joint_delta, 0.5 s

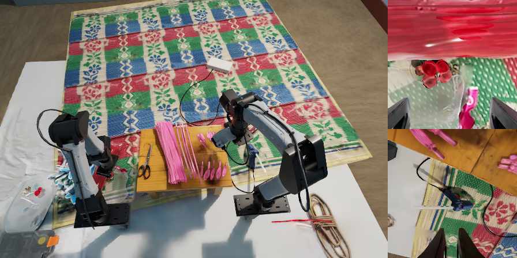R joints 23 83 66 -75 2 -92, 219 -226 397, -1 -5 -100, 91 42 -3, 13. L joints 8 136 39 14 -12 -65, 265 382 88, 9 22 -97, 96 -29 3, 68. Camera -174 -44 1186, 51 -2 -86, -7 -100 -1

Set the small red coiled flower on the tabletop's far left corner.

R475479503485479518499 L499510501491487492499
